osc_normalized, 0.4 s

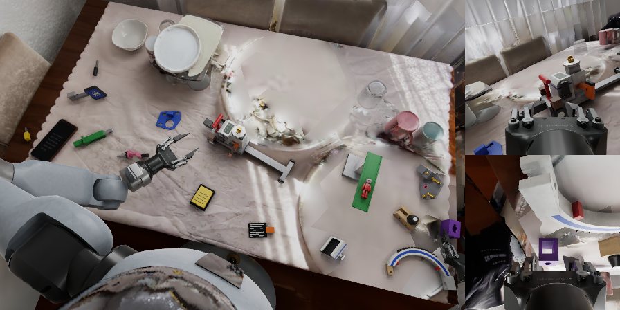R 502 -583 36, 85 14 -51, -17 99 0, 50. L 379 284 95, 90 -35 -26, -42 -87 -26, 56. Camera 100 -12 1011, 31 16 -94, 46 -89 0

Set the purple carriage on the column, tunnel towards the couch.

[0.045, 0.006, -0.022, 0.000, 0.000, 0.000, 0.02, 0.000, 0.000, 0.000, 0.000, 0.000, 0.000, -0.12]
